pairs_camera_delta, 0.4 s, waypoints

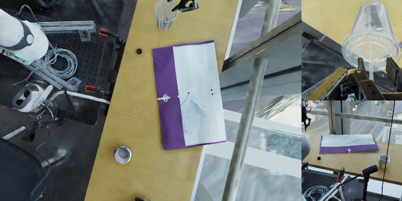R 86 -367 723, -51 13 85, 42 90 11, 36. Camera 867, 0 -4 -100

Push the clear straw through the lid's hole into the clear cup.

position x=+44 y=-7 z=-41 rotation rx=+2.6 ry=+13.0 rz=-0.2 grip=-1
